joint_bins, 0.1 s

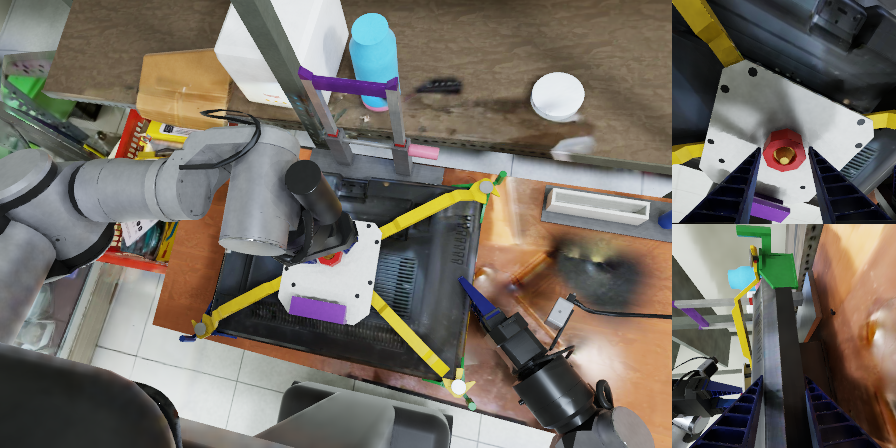R joints 7 -20 -10 -57 -129 76 -133, 282 -215 81, 75 66 -8, -6 -6 -100, 40. L joints -69 29 -62 -103 67 95 -20, 285 -2 166, 0 -2 -100, 43 -90 2, 50. Camera 179 -173 854, 22 23 -95, 18 -96 -20

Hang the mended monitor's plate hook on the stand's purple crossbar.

128 128 128 128 128 128 128 0 132 127 132 126 125 131 89 124
